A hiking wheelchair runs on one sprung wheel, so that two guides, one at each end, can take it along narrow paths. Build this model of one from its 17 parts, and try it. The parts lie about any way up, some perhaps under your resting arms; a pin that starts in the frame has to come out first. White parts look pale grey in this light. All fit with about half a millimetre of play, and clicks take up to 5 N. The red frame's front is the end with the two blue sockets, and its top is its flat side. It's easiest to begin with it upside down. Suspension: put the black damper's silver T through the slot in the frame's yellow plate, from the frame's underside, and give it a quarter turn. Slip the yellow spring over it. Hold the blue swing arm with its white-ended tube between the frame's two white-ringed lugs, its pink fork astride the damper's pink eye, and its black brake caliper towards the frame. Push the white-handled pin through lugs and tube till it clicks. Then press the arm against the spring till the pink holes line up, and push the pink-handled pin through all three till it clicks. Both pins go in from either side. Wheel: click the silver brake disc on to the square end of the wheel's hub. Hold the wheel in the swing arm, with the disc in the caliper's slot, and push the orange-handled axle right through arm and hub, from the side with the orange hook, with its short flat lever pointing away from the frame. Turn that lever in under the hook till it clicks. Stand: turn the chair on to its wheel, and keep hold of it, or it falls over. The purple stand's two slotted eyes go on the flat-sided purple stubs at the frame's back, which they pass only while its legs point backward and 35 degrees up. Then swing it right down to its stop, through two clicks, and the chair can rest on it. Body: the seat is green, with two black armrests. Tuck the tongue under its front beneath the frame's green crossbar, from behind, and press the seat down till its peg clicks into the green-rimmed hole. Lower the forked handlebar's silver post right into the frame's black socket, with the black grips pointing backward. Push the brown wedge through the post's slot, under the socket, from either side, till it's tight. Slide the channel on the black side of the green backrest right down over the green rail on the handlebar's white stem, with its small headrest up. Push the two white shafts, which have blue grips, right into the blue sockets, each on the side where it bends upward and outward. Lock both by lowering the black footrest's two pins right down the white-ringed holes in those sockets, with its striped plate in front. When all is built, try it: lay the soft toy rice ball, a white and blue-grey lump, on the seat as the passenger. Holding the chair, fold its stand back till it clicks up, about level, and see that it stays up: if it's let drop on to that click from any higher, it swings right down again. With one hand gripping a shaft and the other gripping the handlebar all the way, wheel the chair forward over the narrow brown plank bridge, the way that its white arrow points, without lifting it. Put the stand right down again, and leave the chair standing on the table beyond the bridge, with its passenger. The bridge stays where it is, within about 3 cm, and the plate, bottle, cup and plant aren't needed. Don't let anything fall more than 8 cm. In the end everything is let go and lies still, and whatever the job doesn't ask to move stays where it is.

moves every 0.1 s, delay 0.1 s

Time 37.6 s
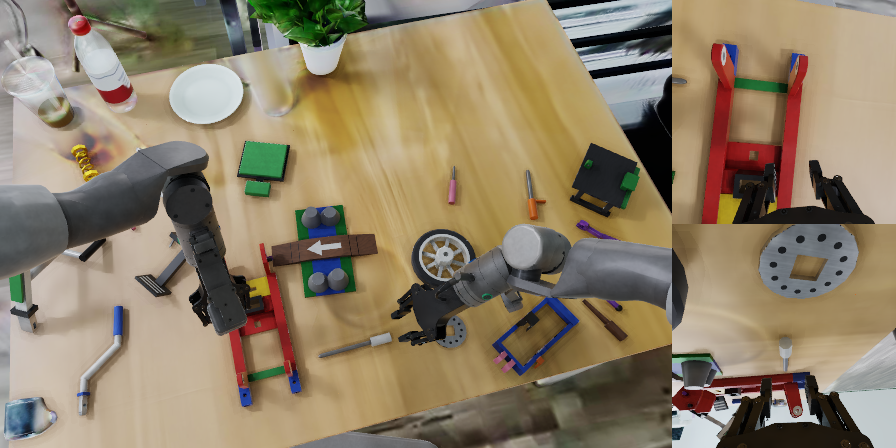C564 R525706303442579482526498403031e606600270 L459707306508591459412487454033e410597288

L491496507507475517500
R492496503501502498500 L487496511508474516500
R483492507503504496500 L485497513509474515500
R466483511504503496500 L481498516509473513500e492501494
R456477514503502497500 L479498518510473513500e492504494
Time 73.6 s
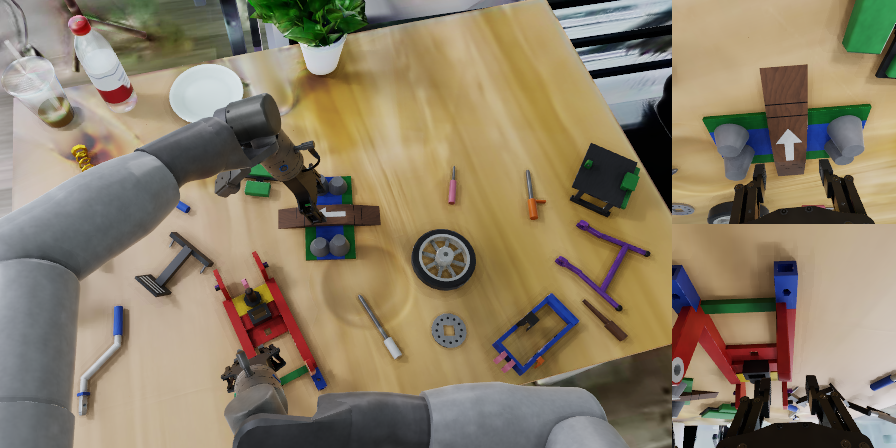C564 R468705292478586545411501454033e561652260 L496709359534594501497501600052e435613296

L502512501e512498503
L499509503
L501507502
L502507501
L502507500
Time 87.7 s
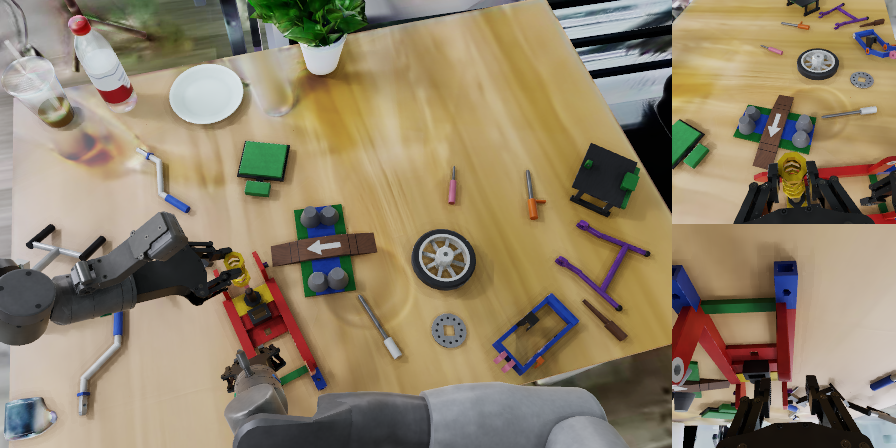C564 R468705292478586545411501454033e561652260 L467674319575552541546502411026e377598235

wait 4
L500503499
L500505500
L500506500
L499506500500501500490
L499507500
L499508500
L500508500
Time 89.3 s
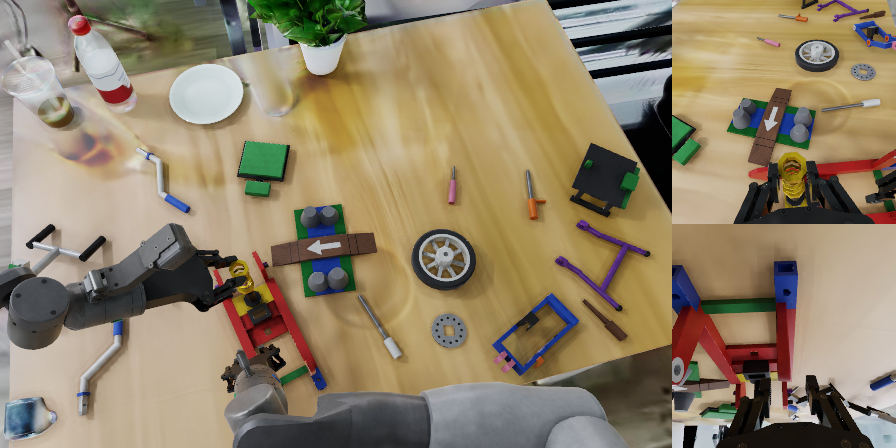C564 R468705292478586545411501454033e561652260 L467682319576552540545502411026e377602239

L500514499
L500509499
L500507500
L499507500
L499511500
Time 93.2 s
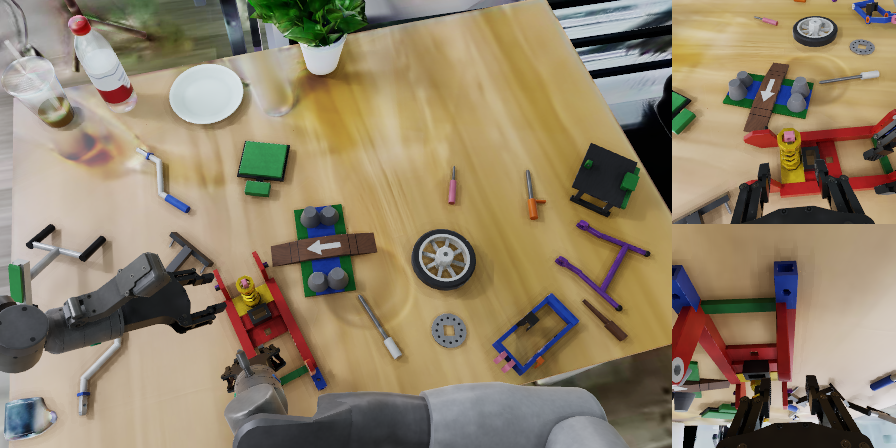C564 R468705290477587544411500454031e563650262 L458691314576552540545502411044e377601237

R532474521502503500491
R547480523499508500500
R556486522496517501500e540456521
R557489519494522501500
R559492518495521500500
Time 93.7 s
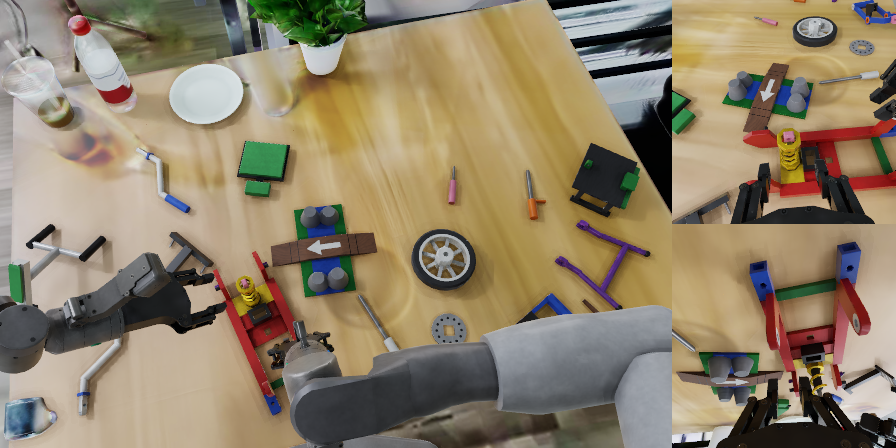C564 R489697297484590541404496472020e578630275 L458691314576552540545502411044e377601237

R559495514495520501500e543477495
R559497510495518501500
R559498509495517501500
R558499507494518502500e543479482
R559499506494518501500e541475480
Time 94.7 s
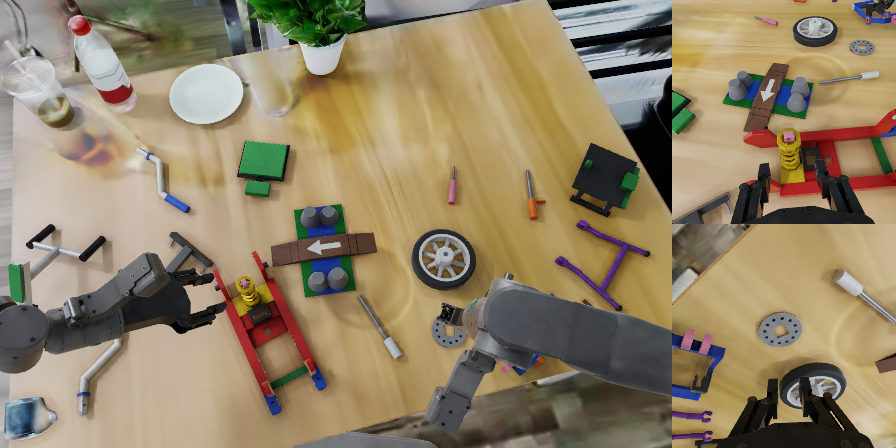C564 R550696301503597524408493539020e618611255 L458691314576552540545502411044e377601237

R562504502494521500500
R560507500492524501500
R559508499492528502500
R552510499494521501500
R545512499496513500500
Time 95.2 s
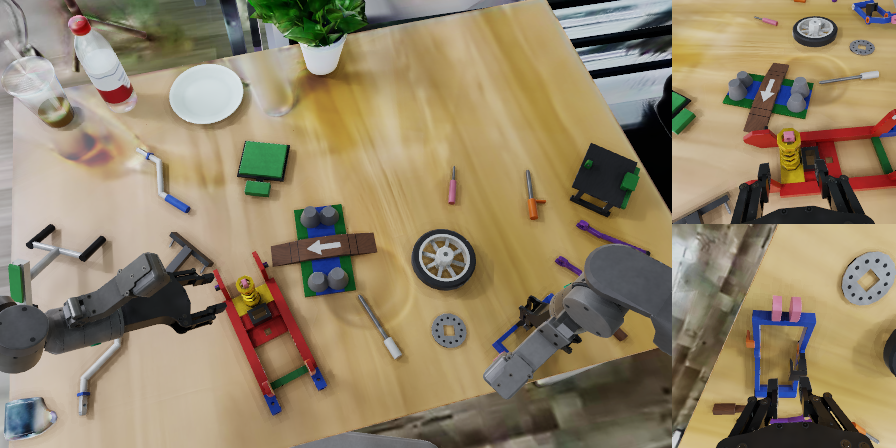C564 R579700299507599508432498573020e627605241 L458691314576552540545502411044e377601237

R527514499498506500500
R514515499
R504510498
R501504498
R499502499
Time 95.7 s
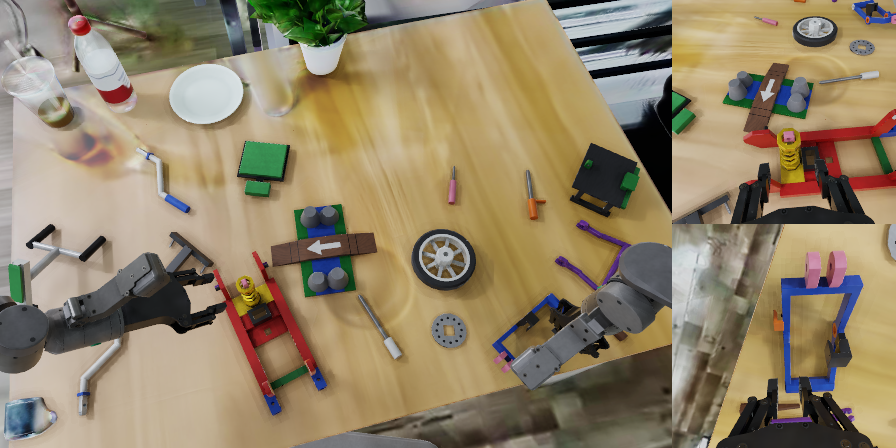C564 R590705299507600505439500579020e628605238 L458691314576552540545502411044e377601237

hold
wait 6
R501511501
R502523502
R502528500
R502528499
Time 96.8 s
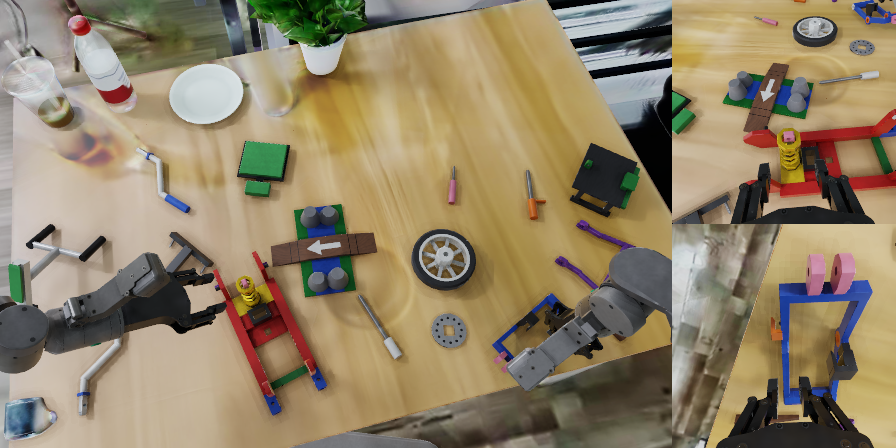C564 R590711299507600506438500579020e627607239 L458691314576552540545502411044e377601237

R502519499
R501510499
R500503500500500500480
R500501500500500500480
R501500500500500500491
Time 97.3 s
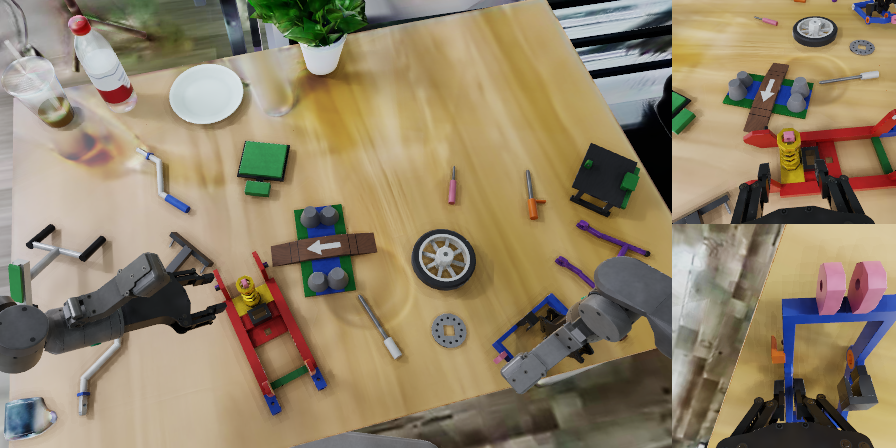C564 R590718299507600505438500579008e626609241 L458691314576552540545502411044e377601237

R501500500500500500494
R501500500500501500494
R501500500500501500494
R501497500
R501494500
R501485500
R500478501
R499474503
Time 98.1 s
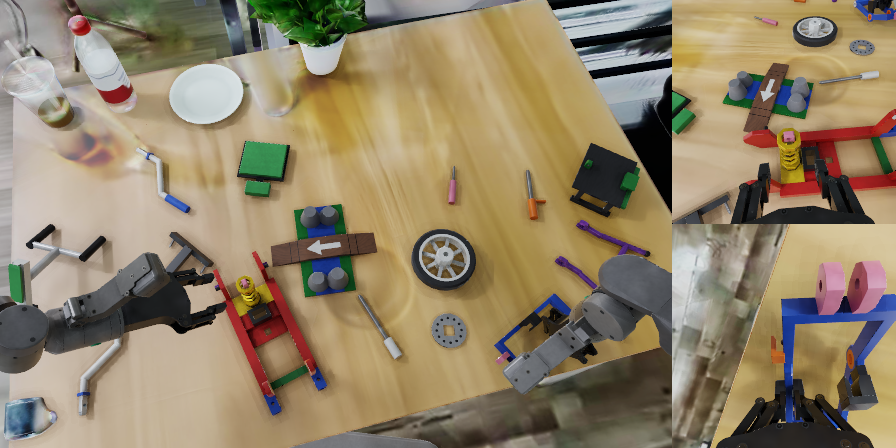C564 R590716299507600504439501579007e626609241 L458691314576552540545502411044e377601237

R500473502
R500482502
R500493502
R500498501
R500498501
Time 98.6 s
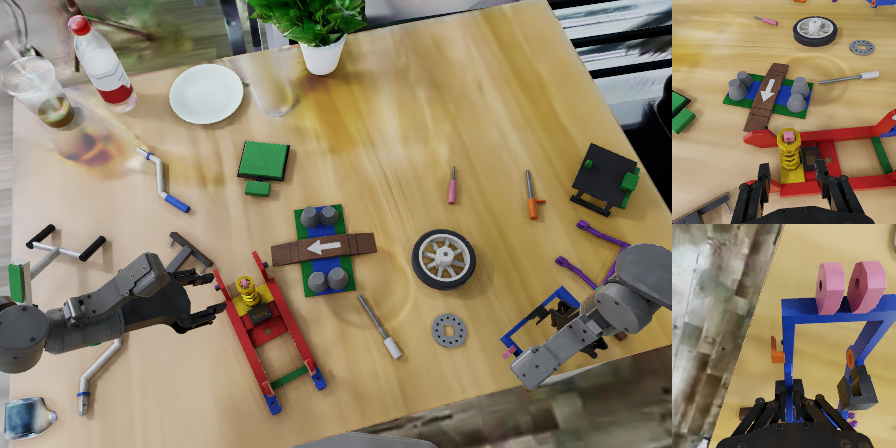C564 R590707299507600505439500579007e628606238 L458691314576552540545502411044e377601237

R500498501
R500498501
R500498501
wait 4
R487497504500496504494 L501499501503506502485
R474495508500493508494 L502498501506512504485
R457493514501490514494 L509493507510519505491
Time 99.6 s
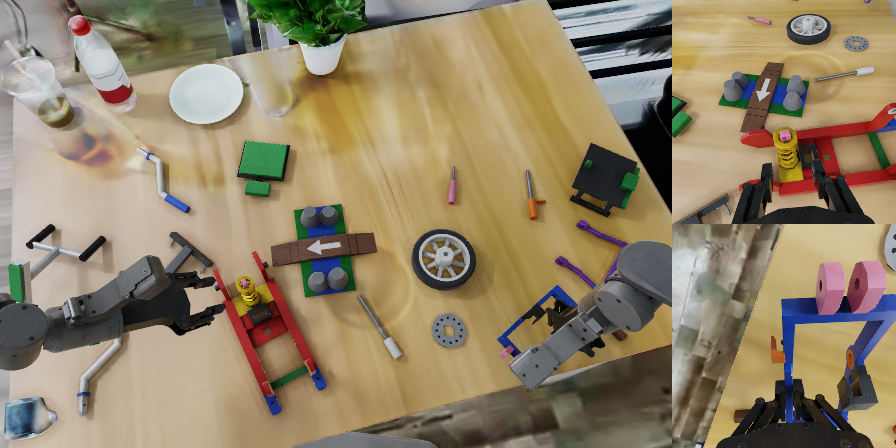C564 R587706300503600505436498577007e628606239 L458691313577553536540505408034e377602238

R447492516501488517494 L516491509512524507500
R444489516501488518494 L523485515513525507500
R443488515501489519494 L528481517513525507500
R444487513501491519494 L534478520513525506500
R444485511501491519494 L538477522513525506500
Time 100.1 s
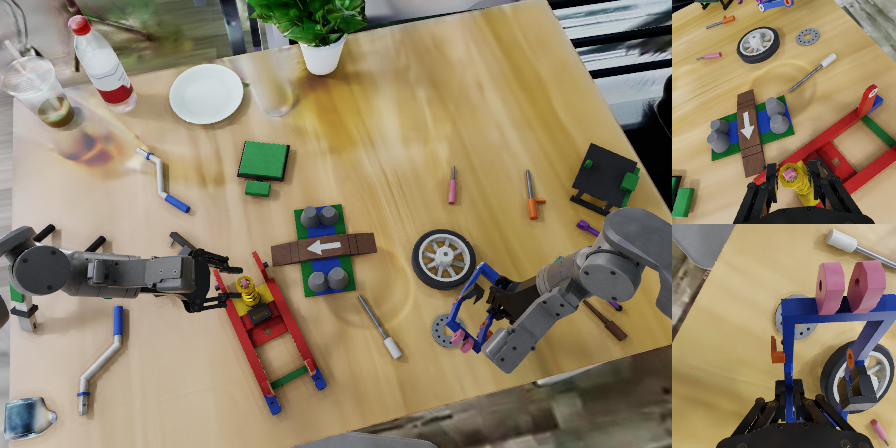C564 R559700308469595505426473562007e624608246 L469686316581558511494527404029e380609248

R444482511501492520494 L540475523514525507500
R445481511501493521494e488518512 L542473523514525507500
R446479510501495523494e488521509 L543472523513525506500e531518546
R445477509500497525494 L542473523513525506500e536513548
R453478508500498523494 L540475522513525506500
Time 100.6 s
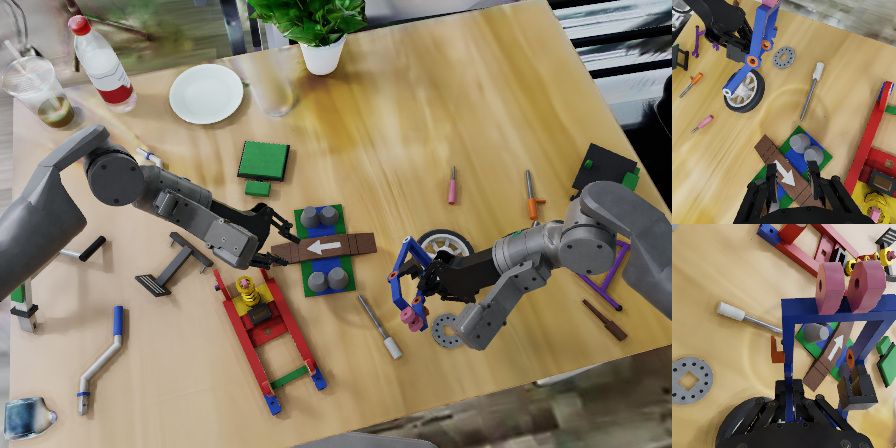C564 R530688314434575501436443551007e619615252 L489675325573568488448543426029e393617268

R460479508500499522494 L537477520514525506500
R472486506499501518494 L532480517513525506500
R481493504499501513494 L527483515513525507500e542477537
R491498501499501506494 L519488512512522507500e534474529
R497501500 L511492509510520507500
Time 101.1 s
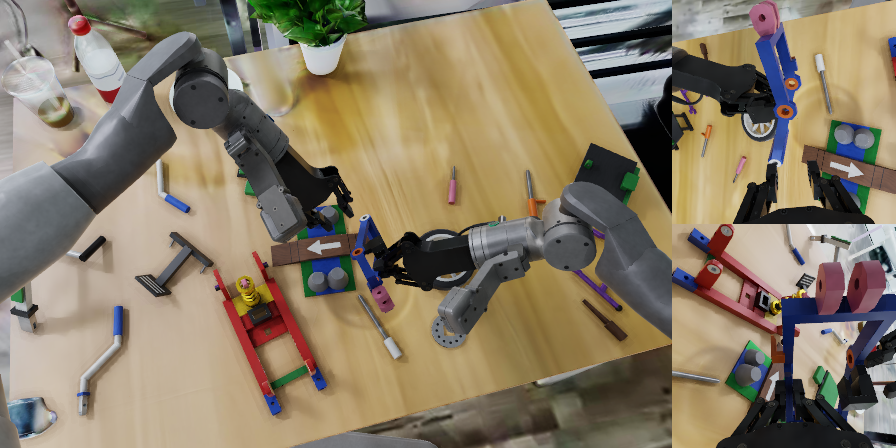C564 R514680317414551502457425550007e614621255 L505666332556579475418548469029e413614288

R499500500 L505496505507515505500
L503497503506510503500
L500499502503504502500
Le502491502
Le501493502
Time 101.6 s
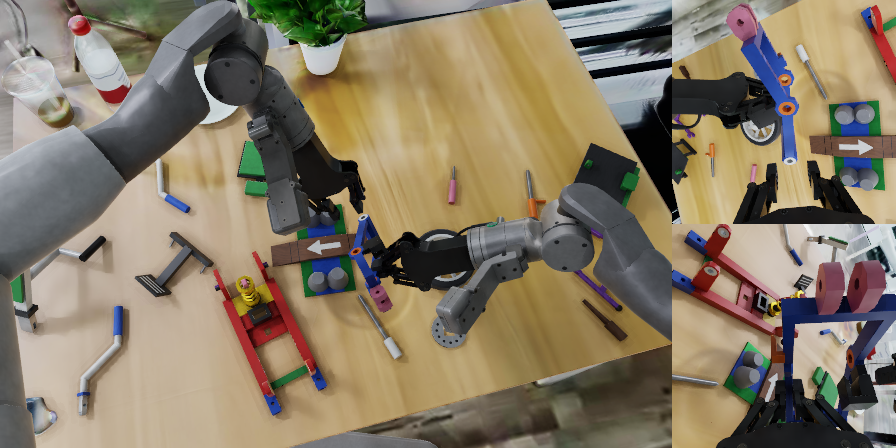C564 R514680317413550502457425550007e614622255 L507665334546585473411545491029e421607293

L499499502
hold
hold
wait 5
L505508497
L509515495
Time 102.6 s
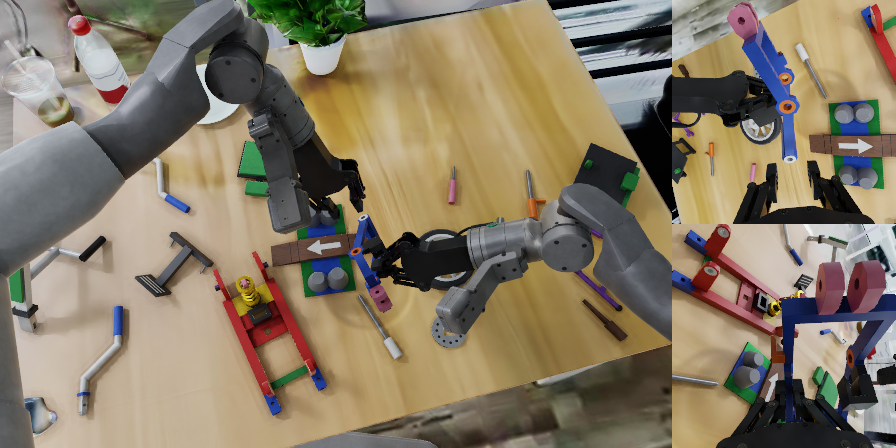C564 R514680317413550502458425550007e614622255 L507665334546585474411545491029e421605293

L508517493
L506514495e503491502
L506511496e504486503
L502509498
L503507497
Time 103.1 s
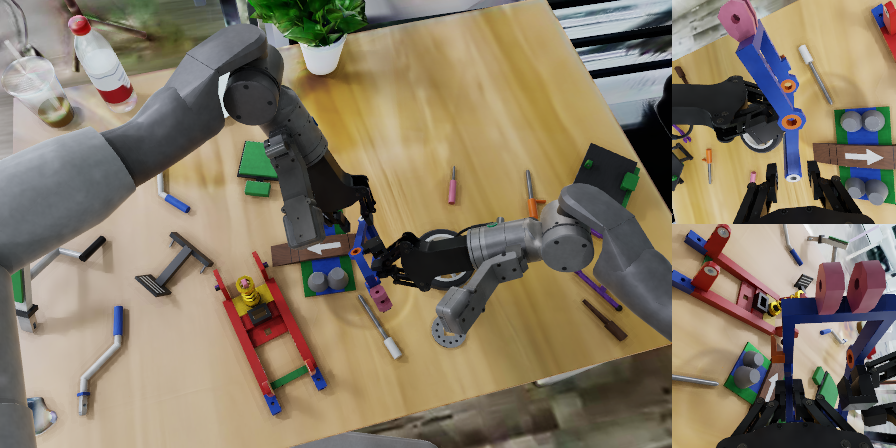C564 R514680317413550502458425550007e614622255 L511671332546585474411545491029e423604294

L503507498
L503507497e504490502
L502507498e504488502
L500505499
L502504499
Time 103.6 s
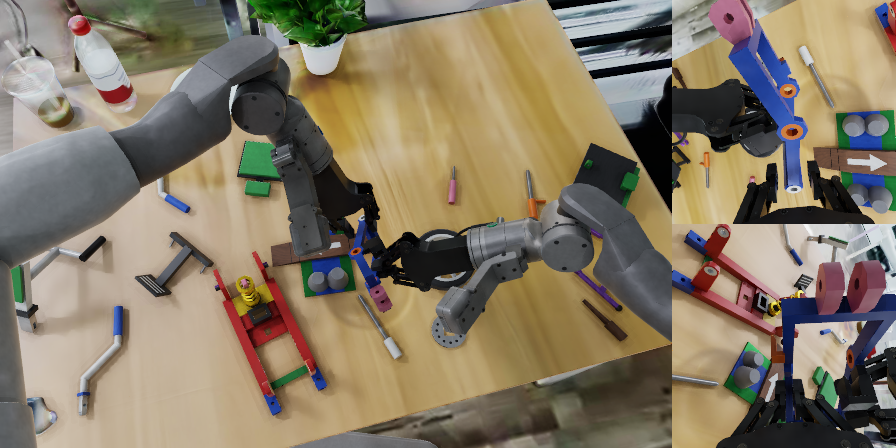C564 R514680317413550502458425550007e614622255 L512674331546585474411545491029e424601295

L501503499500501500470
L500502500500501500470
L500502500500500501484
L500501500500499500489
L500501500500499500489
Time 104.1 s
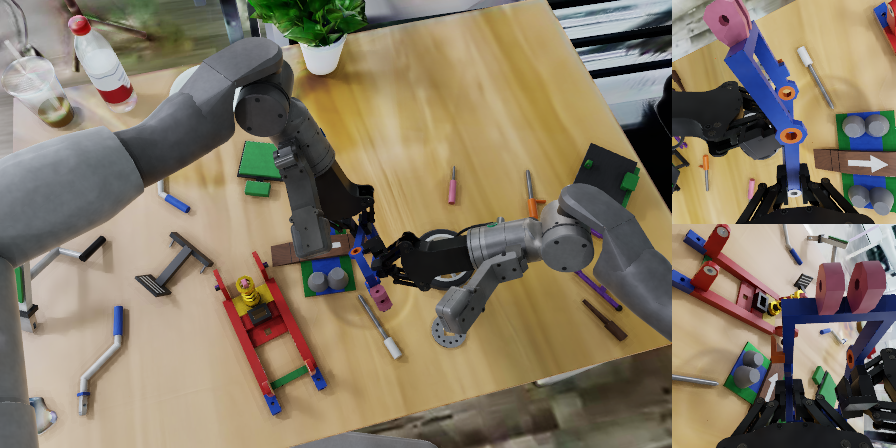C564 R514680318413550502458425550007e614622255 L513675330545585473411545492011e425601295

L500500500500500500489
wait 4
R500500500500500500514
R500500500500500500511
R500501500500500500508
hold
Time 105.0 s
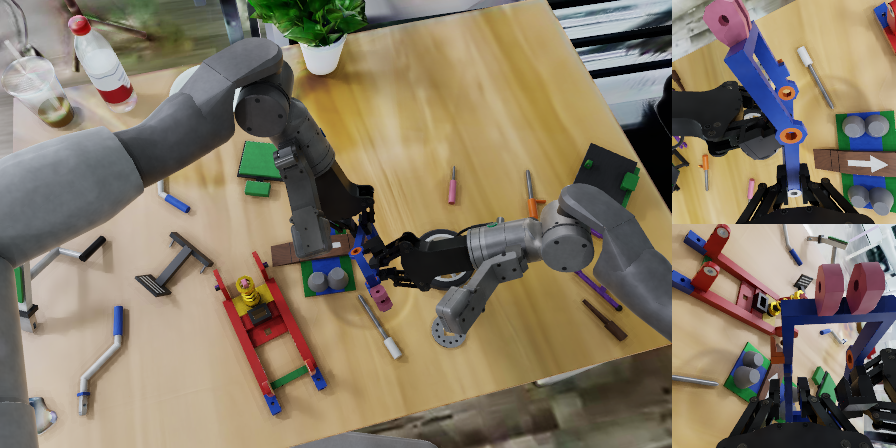C564 R513680317413550502458425550017e614622255 L513675330545585473411545491011e425601295

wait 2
R504498501
R509496501
R518491502
R524488502
R523487502
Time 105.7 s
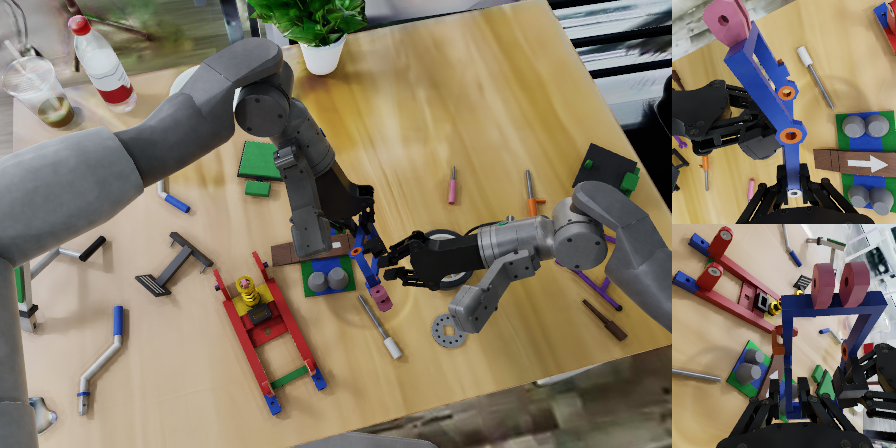C564 R518677317413550501458425551017e616620254 L513675330545585473411545491011e425601295

R521489502
R512493501
R505497502
hold
hold
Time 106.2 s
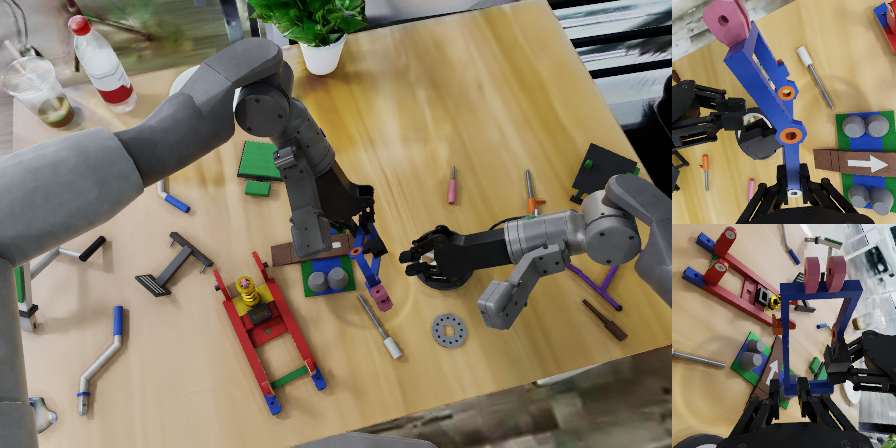C564 R524674317413550502458425550017e619617251 L513675330545585473411545491011e425602295

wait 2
L499500499494495499490
L499499498489491498490
L495502495483486498490
L493503491477482497490
R498501498501500498500 L487506489476480497490e488504495
R496501496503499496500 L485507486476480497490e483504492
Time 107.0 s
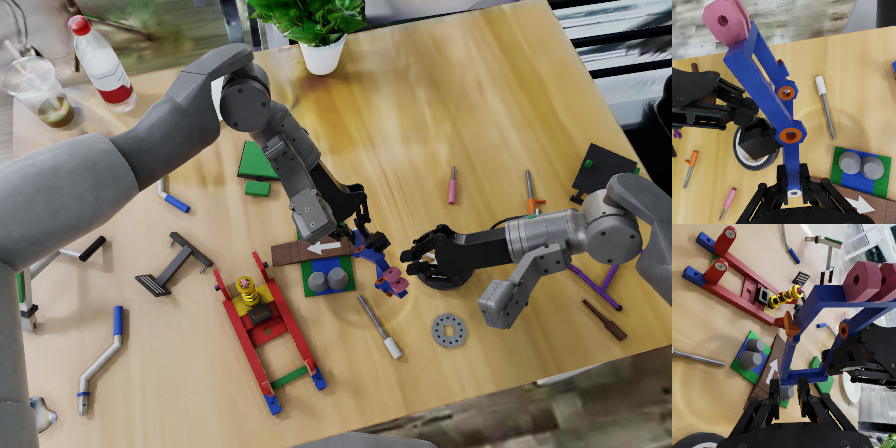C564 R524674317414550502457425550017e619617251 L512675327557573461419541458011e423605294

R492500493503499496500 L481508482476481497490
R490501492503500497500 L482509478476481496490
R490502491502499498500 L480511475476481497490
R491502492501499498500 L480511474476482496490
R492503494 L480511473475481496490
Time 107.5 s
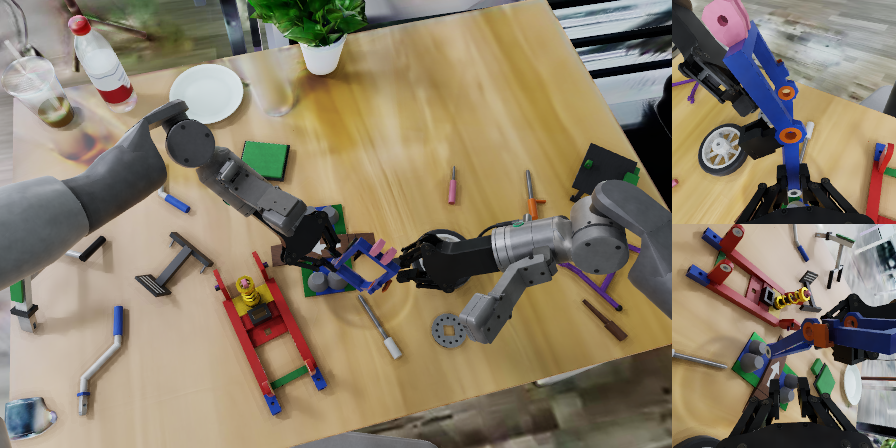C564 R521674315417555504453425547017e620616250 L504677318573553457441519422011e411609288

R492502494501500499500 L479513471475481496490
R491503493 L478513470476481496490
R491503492500499499500 L478514470475481496490
R492505493500499498500 L479513470475481496490
R491504493 L480514471475481497490
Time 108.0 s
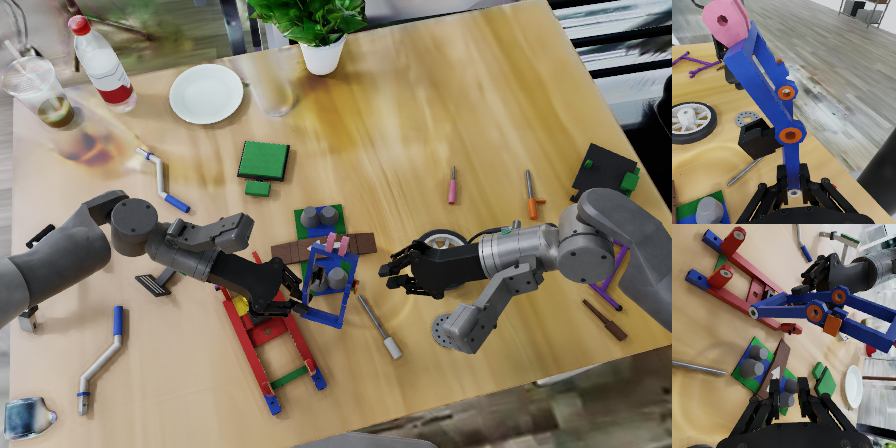C564 R517675312418558505451426546017e619617250 L493683304591527470476478406011e395614273

R491503493501499499500 L481513473476482496490
R492504493 L482513474477483496490
R491504492500500499500 L485512478478484497490
R491504493 L487511481480485497490
R490504492501499499500 L490509484482486497490
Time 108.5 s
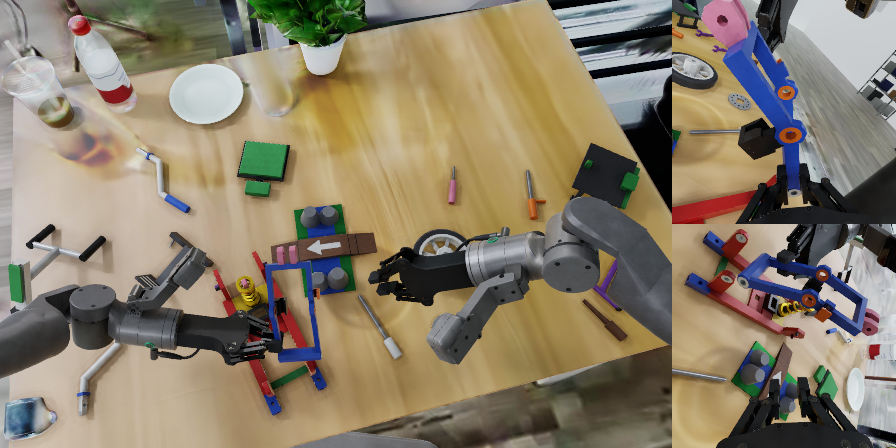C564 R513676310420559506449426545017e619617251 L484689293599514493503440420011e387615260

R491505493 L491508486483488498490
R490503492500499499500 L493506489485489498490
R491504493 L494505491487489498490
R491504493501499499500 L495505492487490498490
R491504493 L496504494487491497490
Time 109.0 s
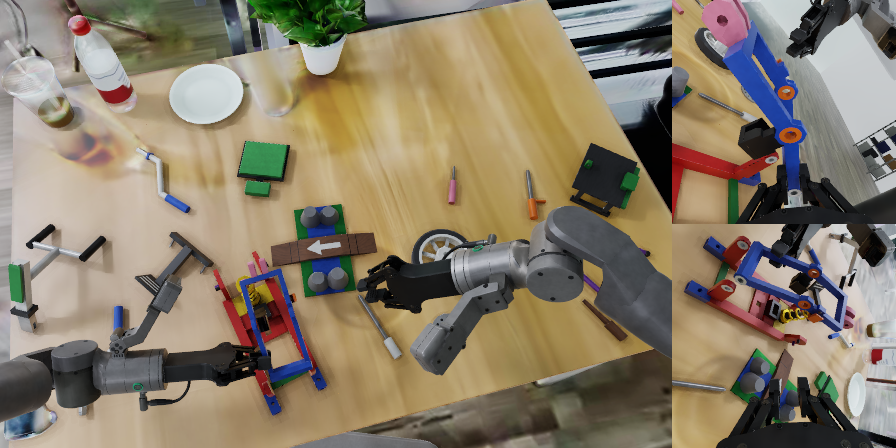C564 R509678308421561507447427543017e618618251 L480692289599511512516420442011e383615253

R490504492500499499500 L498503495489492498490
R491505493 L498503496490492499490e497500489
R491504493501499499500e496508500 L499502497492494499490
R491504493e497508500 L499501498495496498490
R490503493500500499500 L500500500498498499490
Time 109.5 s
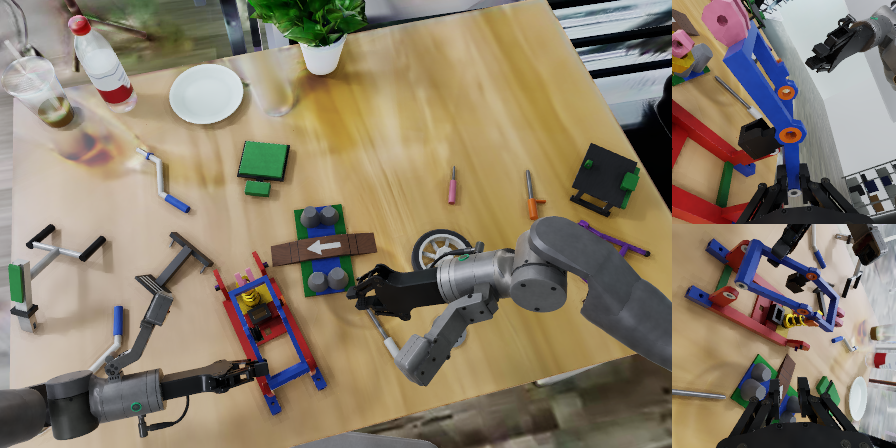C564 R506680306423563507445428542017e617620252 L479694287597512523521411459011e382615250

R491504494
R491504492501499499500
R491505493
R490505493500499499500
R491505493500499498500
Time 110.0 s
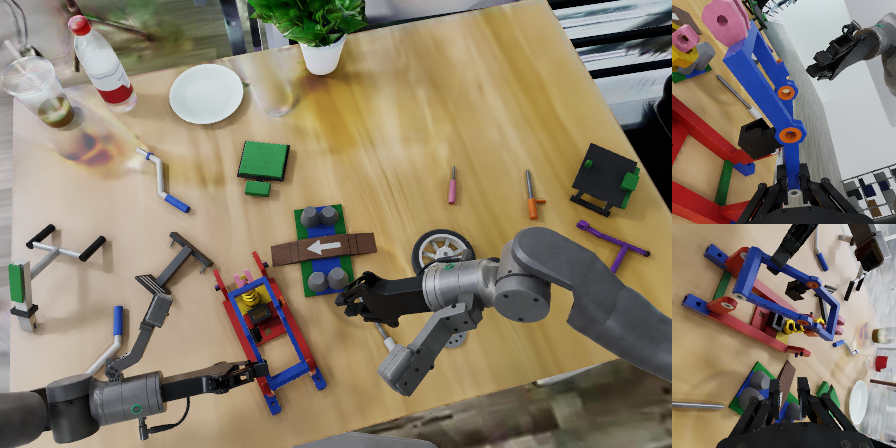C564 R502681304424564509444428541017e616622253 L479694287596512523521410461011e382615250

R491505492501499498500
R491505493
R491505493501499498500
R492505494
R492505494501499498500
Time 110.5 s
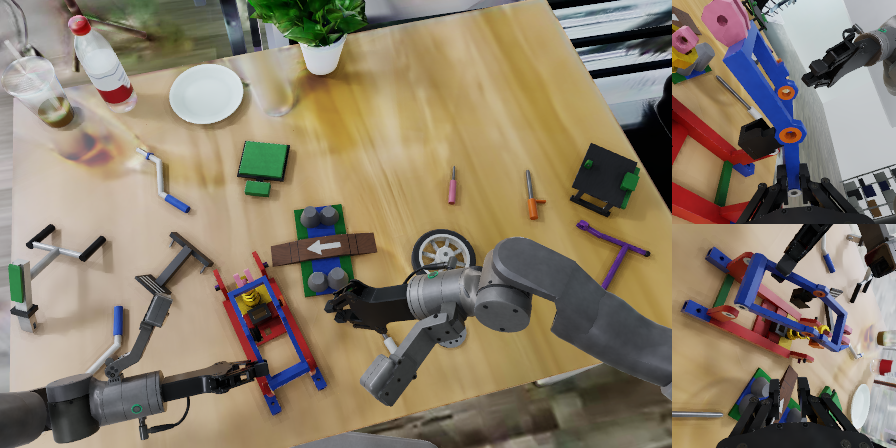C564 R498683302426567510441430539017e614623255 L479694287596512524521410461011e382615250

R493505495
R494504495501499498500
R497504496
R497503497
R498502498
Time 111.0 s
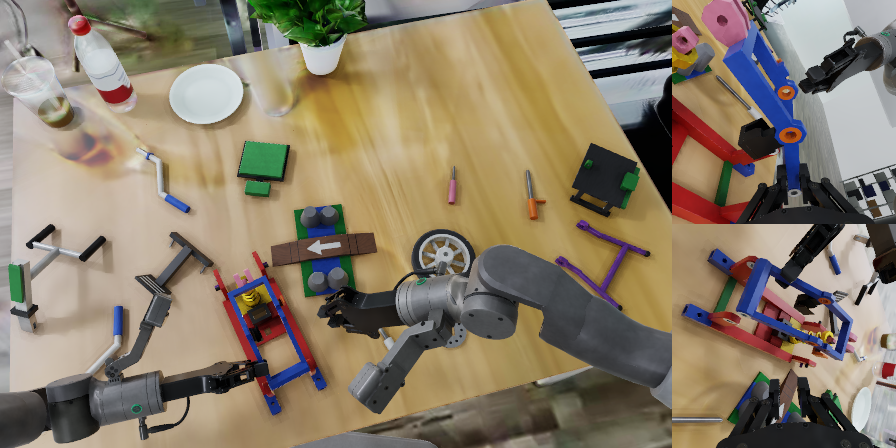C564 R496685301428569511439431538017e612624256 L479694287596512524521410461011e382615250

R499501498
R499502499
R499502499
R499501499
R499501499
R499502499
R499502499
R499501499
R499501499
R499502499
R499502499
R499501499 L499501500
R499502499 L499502500
R499502499 L500503500
R500501499 L501504499
R500502499 L500503499
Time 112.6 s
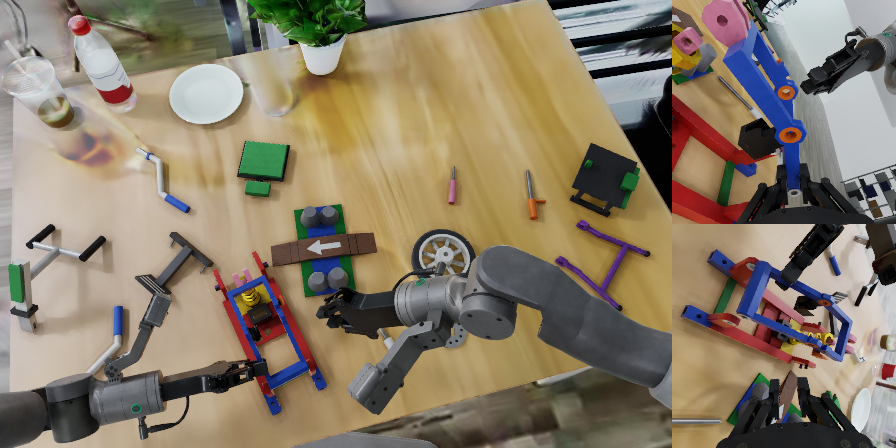C564 R496685301428569510439431538017e612624256 L478694287596512524521411460011e382615250

R499502499 L500502499
R499502499
R500502499
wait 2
R499502499
R499502499
R499501499 L500502500
L500505500
L500506500
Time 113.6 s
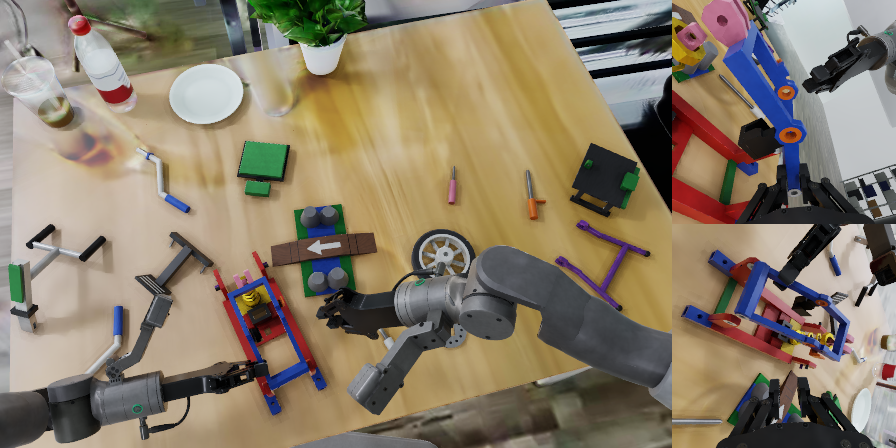C564 R496685301428569510439431538017e612624256 L478695287596512524521410461011e382616250

L500506499
L500507499
L500507500
L500506500
L500506500
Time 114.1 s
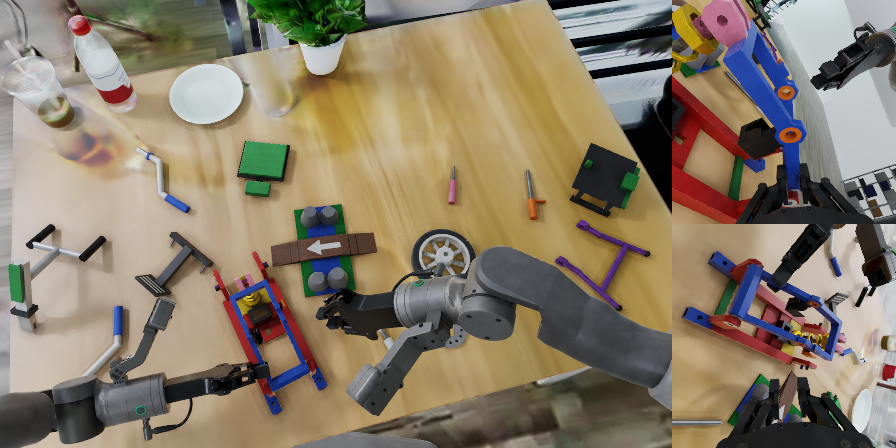C564 R496685301428569510438431538017e612624256 L478699287596512524521410461011e384619252

L500504500
hold
hold
hold
R501500500497506503515
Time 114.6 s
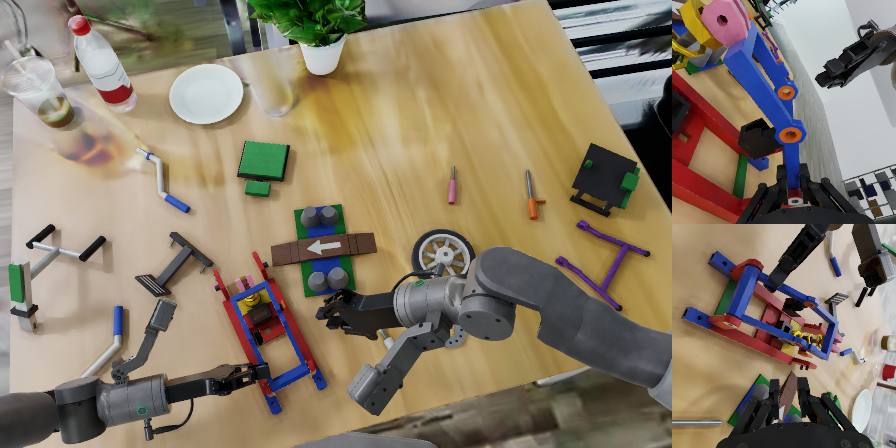C564 R496685301428569510438431538017e612624256 L478700287596512524521410461011e384619252

R502501500494512506515
R507504497490518508510
R511507495488522511500
R516512493487524512500
R520516491486524511500
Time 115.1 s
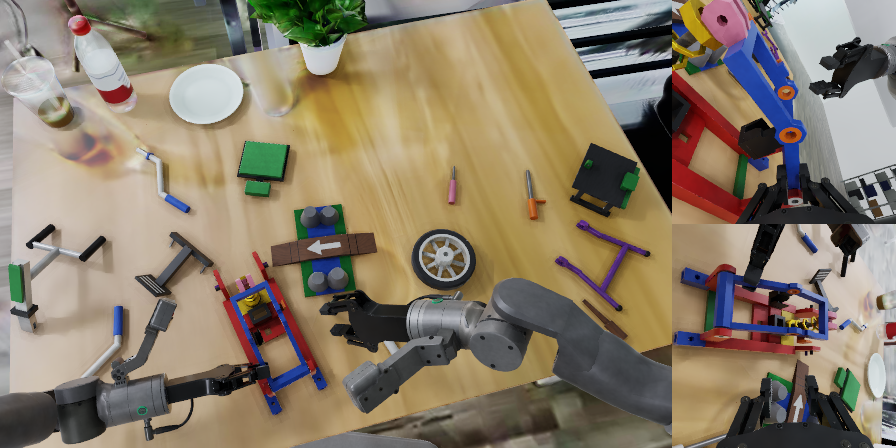C564 R498687301423560523465431563031e617627247 L478700287596512524521410461011e384619252

R523518489486524511500
R525519488487524511500
R527522487486524511500
R528523487486524511500e508504463
R529523488486524511500e506504465
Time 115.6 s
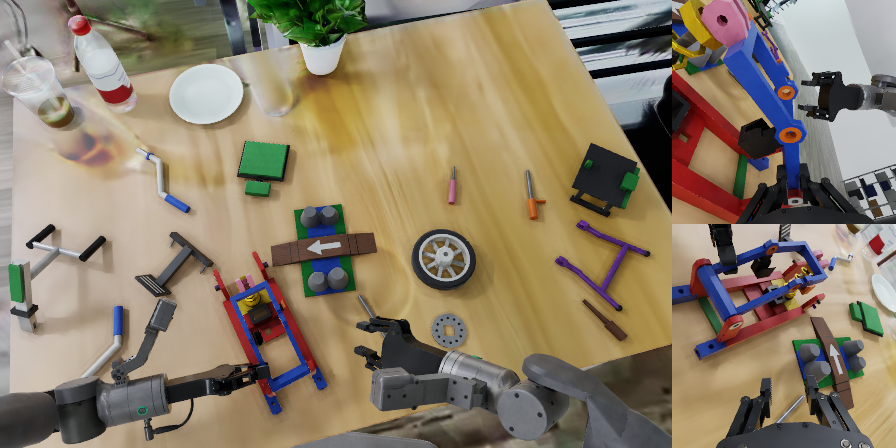C564 R510696296427551545513446583031e622630229 L478700287596512524521410461011e384619252

R528522487486524512500
R527522488486524511500
R526521489486524510500
R521517491487524511500
R519515492487524511500
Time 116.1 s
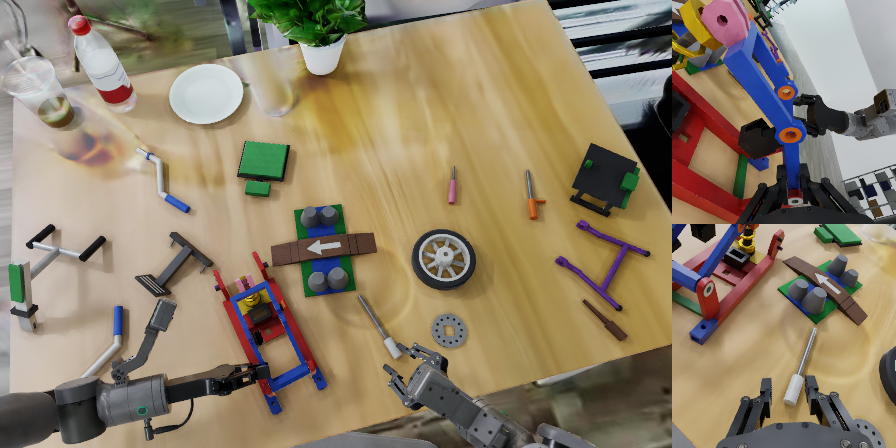C564 R523706291441549564560474575031e623632216 L478700287596512524521410461011e384619252

R512510494488522510500
R506506496490519509500
R500500498493513508500
R500499499495509506500
R500497501498505503500e497504493
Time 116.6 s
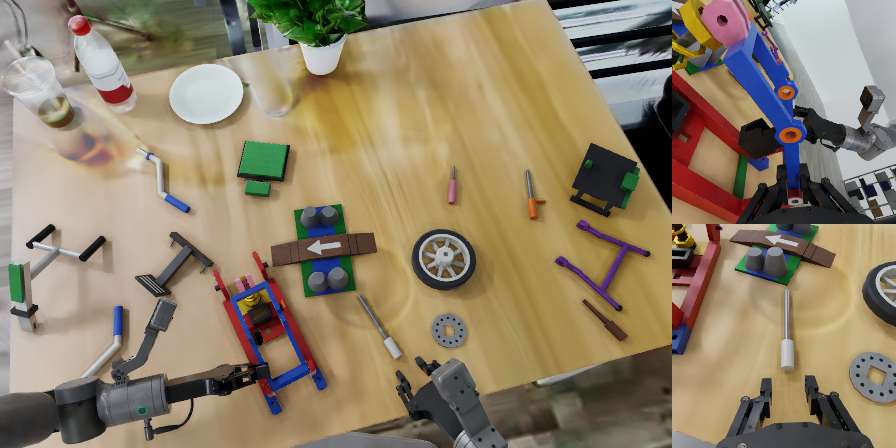C564 R529711289456553572585497553031e621635211 L478700287596512524521410461011e384619252

R498497501e498503494
R498498501
R499498501
R499498501
R499498501
R499498501
R500498501
R500498501
R499498501
R499498501
R500498501
R500498501
R494504509
R489510517
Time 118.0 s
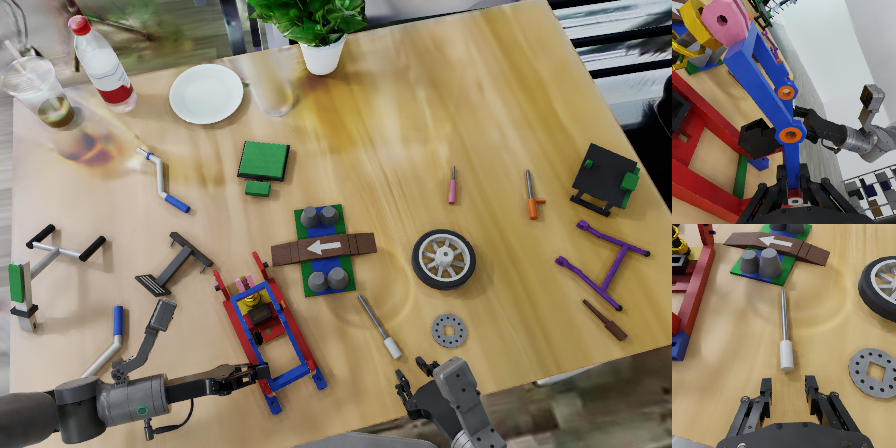C564 R529711289458553573586499551031e620636209 L478700287596512524521410461011e384619252

R488513523
R489513523
R493508516
R497503509
R499501505501500500468
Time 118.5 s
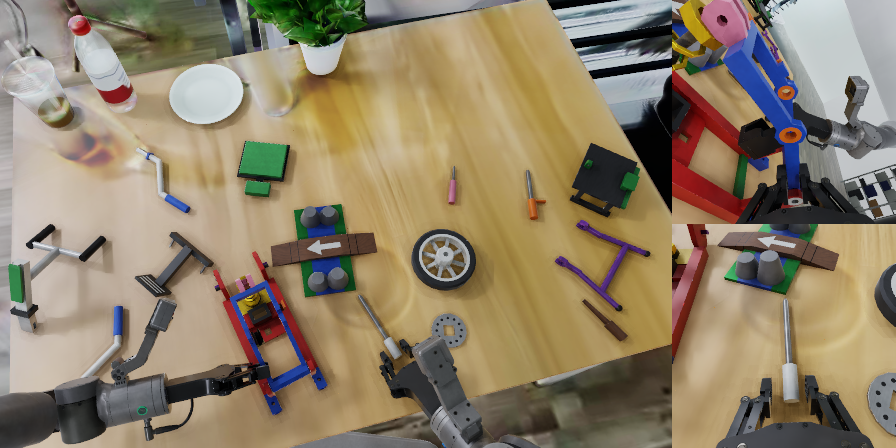C564 R523717297457553573586500551031e614644213 L478700287596512524521410461011e384619252

R500500503501500500468
R500499502500500500481
R500499501500500500487
R500499501500500500487
R500499501500500500487
R500496501
R500493501
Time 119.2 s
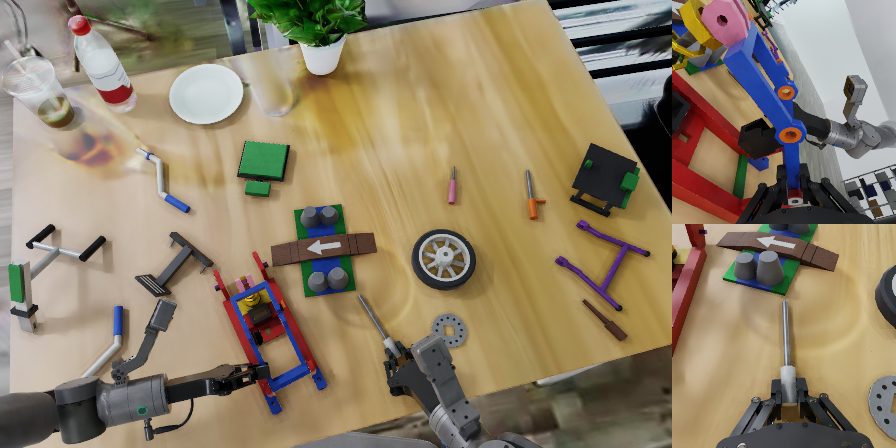C564 R523717298457553573586499551014e614644213 L478700287596512524521410461011e384619252

R501485502
R502479503
R501474503
R501472502
R501482502e504495495
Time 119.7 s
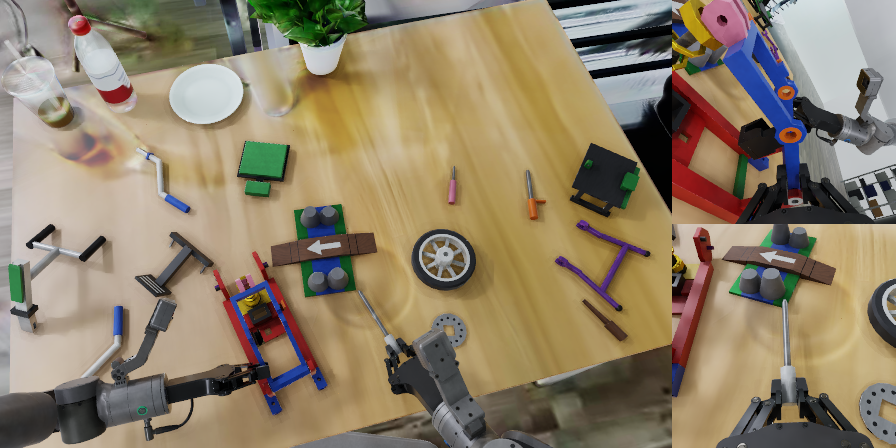C564 R523709298457554573586499551014e616642213 L478700287596512524521410461011e384619252

R501492503e501499495
hold
R499498500
R499498500
R499498501
R499498501
R499498501
R499498501
R499498501
R499498501
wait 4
R500500500504493500490
R499499500508487499490
